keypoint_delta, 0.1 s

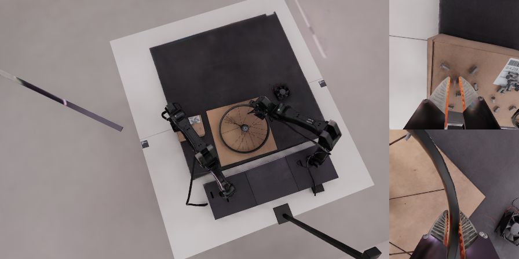R 384 1199 362, -14 92 38, 52 -25 82, 14. L -89 1202 246, 0 100 0, 90 0 43, 13. Camera 1303, 0 98 19, 100 0 0

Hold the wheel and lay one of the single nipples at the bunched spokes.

R500500500502499504498501496 L501504500496500495509500501
